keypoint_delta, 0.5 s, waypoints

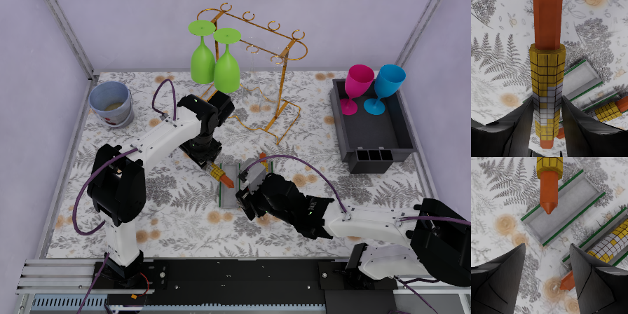R 19 844 367, -66 49 57, 66 0 75, 50. L -93 839 470, -19 97 17, 67 0 75, 30. Camera 945, -1 86 50, 100 1 0

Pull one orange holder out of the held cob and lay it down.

R466503529495476512490476505 L500500500490500489510500511
